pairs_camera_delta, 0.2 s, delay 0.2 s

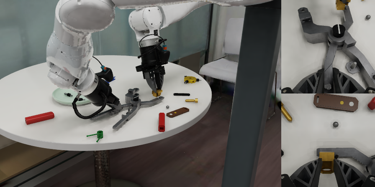R 61 -16 1098, 18 96 20, -72 27 -64, 22. L -80 48 1026, 50 46 73, 70 28 -65, 12. Camera 465, 0 -92 -39

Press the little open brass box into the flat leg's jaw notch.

R: position x=-4 y=+5 z=+1 rotation rx=+0.0 ry=+0.1 rz=-0.4 grip=-22 | L: grip=-12
